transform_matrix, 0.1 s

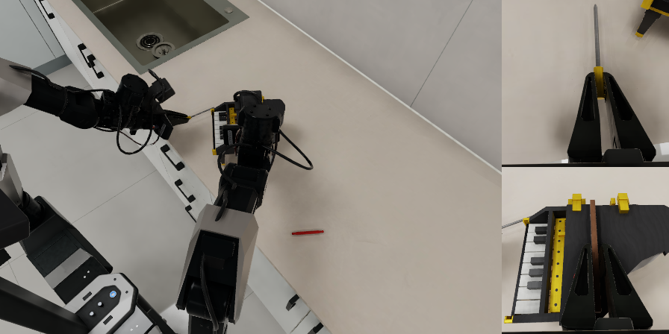R 480 -58 136, 66 63 -40, 69 -73 -1, 5. L 427 120 50, 78 -27 -56, -33 -94 0, 8. Camera 96 -385 750, 40 33 -85, 63 -77 -1
right matrix: 0.293 0.687 0.665 0.480 0.270 -0.726 0.632 -0.058 0.917 -0.006 -0.398 0.136; gripper: 0.005
left matrix: 0.534 -0.327 0.779 0.427 -0.183 -0.945 -0.271 0.120 0.825 0.002 -0.565 0.050; gripper: 0.008

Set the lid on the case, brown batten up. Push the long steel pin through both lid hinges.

right matrix: 0.293 0.688 0.664 0.480 0.270 -0.726 0.633 -0.058 0.917 -0.006 -0.398 0.136; gripper: 0.000
left matrix: 0.498 -0.447 0.743 0.440 -0.248 -0.895 -0.372 0.114 0.831 0.001 -0.556 0.087; gripper: 0.000
